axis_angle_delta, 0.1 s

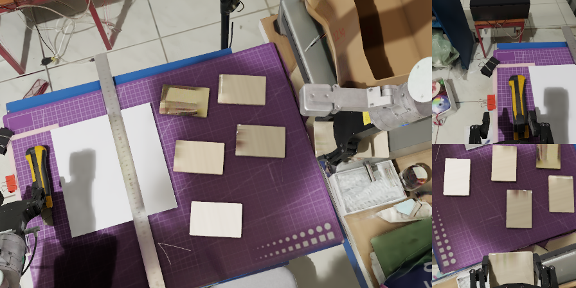R 382 -253 145, 12 43 -89, 97 -23 1, 66. L 424 308 89, 77 4 -64, 4 -100 -1, 58. Camera 164 -1 961, 29 -7 -95, -24 -97 0

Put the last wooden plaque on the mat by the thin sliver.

right position: -0.3 6.3 0.9; rotation: 0.90 -0.29 -0.33 3.2; gripper: 5.3
left position: 0.0 0.0 0.0; gripper: 5.9
